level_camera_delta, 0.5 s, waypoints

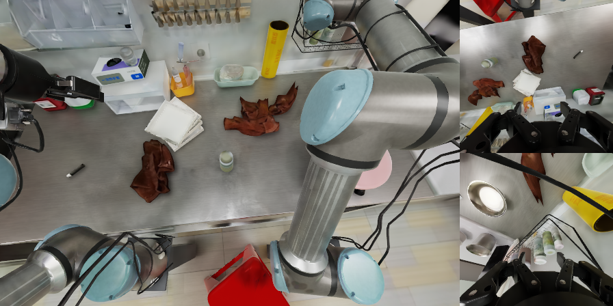R 373 426 772, 48 77 43, -69 3 72, 76. L -345 330 301, 1 88 47, -100 -1 4, 87. Camera 746, 0 90 43, 100 0 0

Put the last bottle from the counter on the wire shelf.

R294558399501485500501 L500500500500500500499
